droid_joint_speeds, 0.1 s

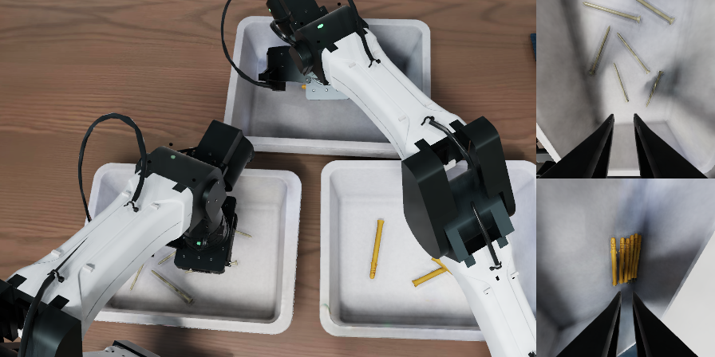R joints 34 145 131 -56 20 -61, 507 18 81, 46 -11 -88, 89 3 46, 14. L joints -22 82 48 -58 -2 -107, 198 178 88, -3 4 -100, 100 -7 -3, 25. Camera -5 10 873, 37 12 -92, 8 -99 -10

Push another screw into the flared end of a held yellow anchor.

[0.02, -0.53, -0.54, -0.05, -0.14, -0.43, 0.85, -0.03, 0.13, -0.18, 0.32, -0.04, -0.11, 0.72]
